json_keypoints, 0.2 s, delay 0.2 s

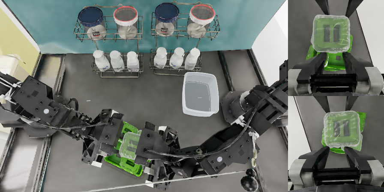R -201 -2 201, 16 58 -80, 96 -29 -2, 30. L -169 79 199, -16 -55 -82, -96 28 0, 33. Camera -258 -1 701, 45 0 -89, -2 -100 -1
{"right": {"points": [-220.2, -71.3, 296.4, -224.5, 5.5, 201.0, -177.0, -8.9, 200.2]}, "left": {"points": [-150.6, 144.3, 298.1, -195.0, 86.0, 199.4, -144.0, 71.2, 199.4]}}

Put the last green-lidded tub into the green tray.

{"right": {"points": [-214.6, -20.6, 291.8, -218.5, 57.5, 197.6, -171.7, 43.1, 196.4]}, "left": {"points": [-157.1, 188.3, 284.8, -200.0, 131.0, 185.0, -150.0, 116.5, 185.5]}}
